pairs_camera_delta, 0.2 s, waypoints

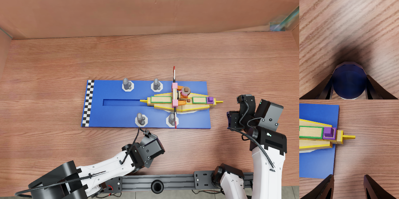R 331 59 772, -3 -23 97, 100 -4 2, 39. L -24 234 865, 11 14 98, 89 43 -16, 41. Camera 909, 0 -36 -93

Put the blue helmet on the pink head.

R: position x=-20 y=+2 z=-22 rotation rx=-0.6 ry=-2.1 rz=-6.6 grip=+27 | L: position x=+1 y=+0 z=-1 rotation rx=+0.0 ry=-0.4 rz=-0.8 grip=+26
